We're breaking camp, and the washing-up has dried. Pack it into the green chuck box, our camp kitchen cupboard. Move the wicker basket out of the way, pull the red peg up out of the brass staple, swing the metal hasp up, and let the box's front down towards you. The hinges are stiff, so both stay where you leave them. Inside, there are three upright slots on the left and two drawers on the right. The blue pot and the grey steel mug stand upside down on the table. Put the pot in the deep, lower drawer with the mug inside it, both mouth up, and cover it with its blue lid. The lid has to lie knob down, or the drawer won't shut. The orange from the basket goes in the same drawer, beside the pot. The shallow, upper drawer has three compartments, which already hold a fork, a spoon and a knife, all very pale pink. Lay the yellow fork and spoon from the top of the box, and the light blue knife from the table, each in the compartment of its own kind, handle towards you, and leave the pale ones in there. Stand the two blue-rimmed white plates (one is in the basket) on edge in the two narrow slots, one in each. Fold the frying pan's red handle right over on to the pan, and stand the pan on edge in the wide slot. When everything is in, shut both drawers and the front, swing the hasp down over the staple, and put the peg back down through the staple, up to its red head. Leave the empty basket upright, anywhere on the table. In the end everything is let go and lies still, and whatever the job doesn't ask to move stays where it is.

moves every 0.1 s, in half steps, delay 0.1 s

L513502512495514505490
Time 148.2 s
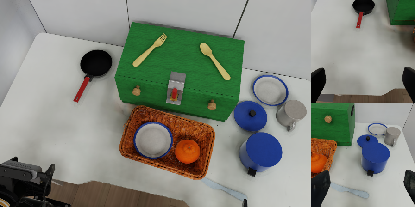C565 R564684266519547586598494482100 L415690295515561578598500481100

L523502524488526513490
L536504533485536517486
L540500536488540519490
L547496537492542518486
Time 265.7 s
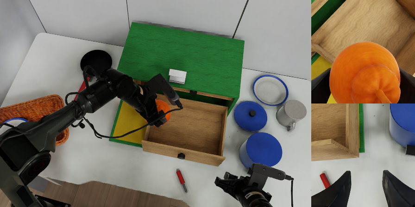C565 R556718290495582557594523475042 L501701337543590503547480414076

R546512507483510489500 L562482493505504493500
R547516509482510492500 L564484493505504493500
R551522512480512490500 L570488493505504493500
R560526514475514489500 L583490489504504491500
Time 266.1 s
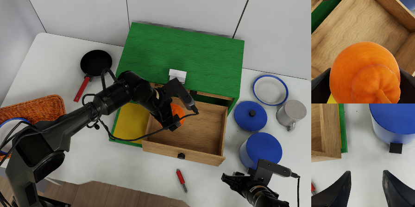C565 R563721290502588547594514468042 L512702335545590501543479412076

R547518511482510492500 L563488491504504491500
R548522512482510494500 L564492495504504491500
R550530514480510492500 L571494499504504489500
R557538519476510491500 L585498496504504489500
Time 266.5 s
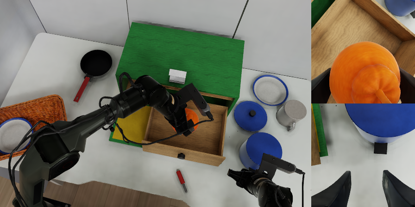C565 R570727291508593535592506462042 L523705332546589499539479410076

R544526515482508492500 L565494497504502489500
R529512512491506494500 L563500497504502489500
R516502509 L568506502503502487500
R512498508 L575508505503502485500
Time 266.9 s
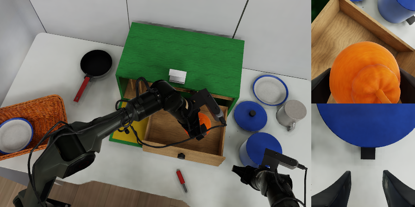C565 R575731293512596525591499459042 L533710330547588497535478409076

R510498508 L569524506503500485500
R508498507 L559532506505500485500
R507498505 L541516510505498487500
R505498503 L529514512506498489500
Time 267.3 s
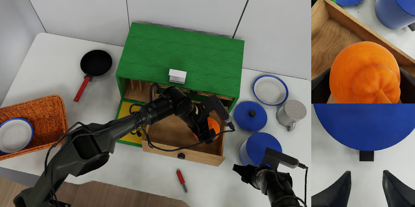C565 R576731293513596525591499459042 L541719329549587495533477409076

L519512510506498489500
L516510509506498489500
L514512509504498491500
L514506509504498491500
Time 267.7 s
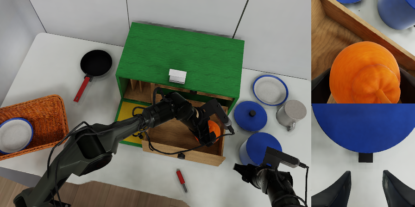C565 R576731294513596525591498458042 L542725330550587496533477408076

L513504512504498491500
L513496512504498491500
L513492512504498491500
L511492512504498491500
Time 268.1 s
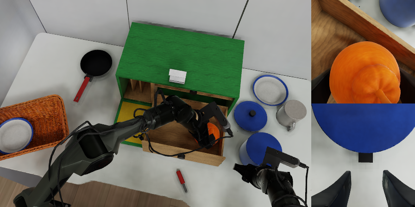C565 R576731294513596525591498458042 L543729329550587495532476408076

L511494514504498491500
L509498514505496493500
L507500513505496493500
L507500513503496495500
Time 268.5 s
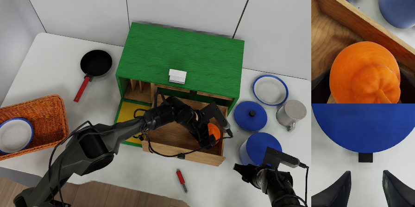C565 R576731294513596525591498458042 L543730329551586496532476408076

L507498513503498495500
L504496511
L504496511
L504496511
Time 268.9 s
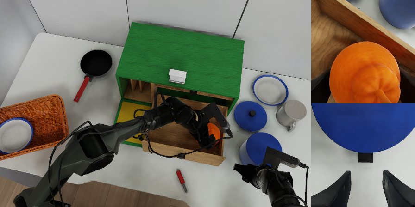C565 R576731294513596525591498458042 L544730329552585496532477408076

L504496511503496495500
L504496511
L502498510
L499498506
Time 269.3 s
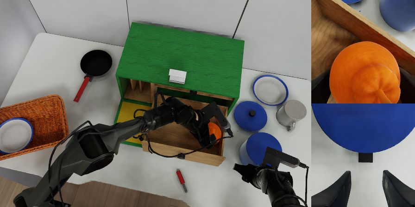C565 R576731294513596525591498458042 L544730330553585497532477408076

L499498504
L499498504
L499498504
hold
R503518505
R504536511
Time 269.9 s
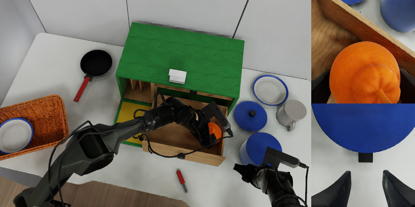C565 R577731294513596524591498458042 L544730330553584498532477408076

R505546515
R505544515
R502532508
R501528504
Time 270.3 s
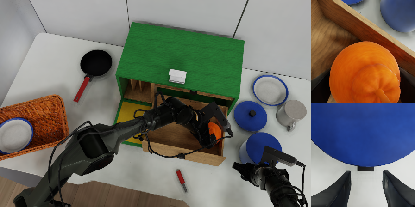C565 R578737296513596524591498458042 L544730330553584498532477408076

R500526502
R500526500
R498518498
R498516498
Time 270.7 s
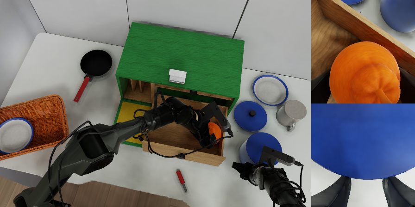C565 R578741297514596524591498458042 L544730330553584498532477408076

R498518498
R498520498
R498522498
R497516496
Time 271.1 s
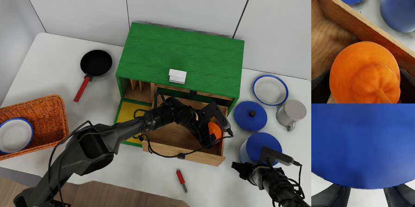C565 R579743298514596524591498458042 L544730330553584498532477408076

R497510496
R497506495
R495506495
R495506495
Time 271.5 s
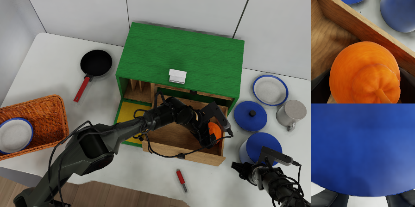C565 R579744298514596524591498458042 L544730330553584498532477408076

R495504495
R497504495
R497502496502500502460
R498500498502500502460
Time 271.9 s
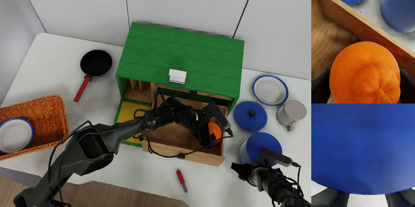C565 R578745298514596525591498458035 L544730330553584498532477408076

R500500500500500502474
R500500500500500500475
R500500500500500500475
R500500500500502500475
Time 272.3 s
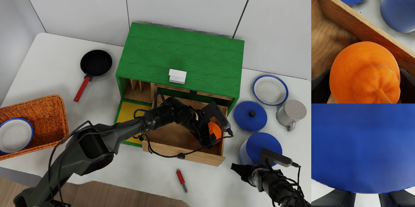C565 R578745297513596525591498458026 L544730330554584498532477408076

hold
hold
hold
hold
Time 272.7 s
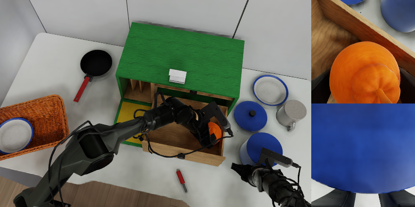C565 R578745297513596525590499457026 L545730330554584498532477408076

R501470504502500500490 L500500500500500500524
R503442505502502500490 L500500498500500500524
R502416518508506500490 L500500498500500500515
R502404536517512503490
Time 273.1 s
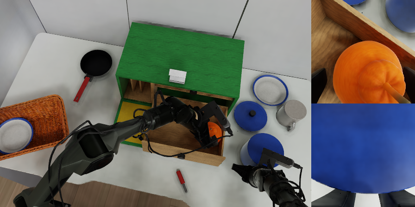C565 R578741296513596523590498456026 L544730331554584498533477408098

R502410540519512502490
R489398547528514506490 L483478497
R477382556535518511490 L467454497
R461386555538518516490 L453446500498500502500
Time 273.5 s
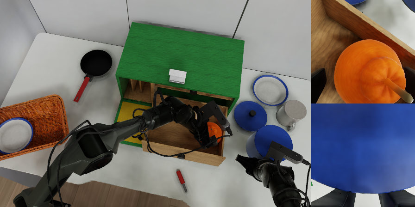C565 R578728301514594531586504450026 L543728331554584498533477408098

R449398550539516518490 L444450504495498503500
R445412540534512517490 L442466504493498506500
R438420536531508520490 L427482503489496508490
R433424532531506522490 L416488501486494511490
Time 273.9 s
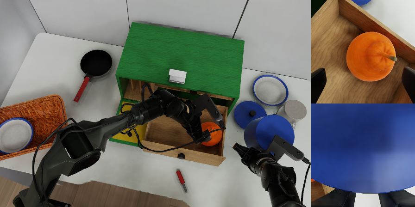C565 R570715307509589545581521445026 L535719333553585499535477409097

R431426531532502524490 L412490500484492512495
R429430529530502526490 L411490496482492510491
R427432530530502526490 L410492492481492508491
R425430530530502526490 L408492489481490508495
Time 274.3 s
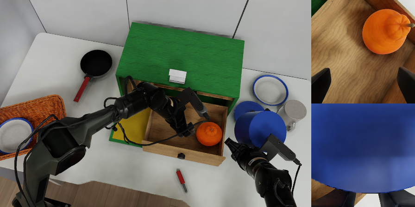C565 R559707309498584555575537446026 L521717335549587496541474413084

R448442525526500519490 L436496487485494505500
R450440525525500519490 L437494485485492505491
R444436524525500523490 L430492480482492504491
R431430523526500527490 L415490477478490505495
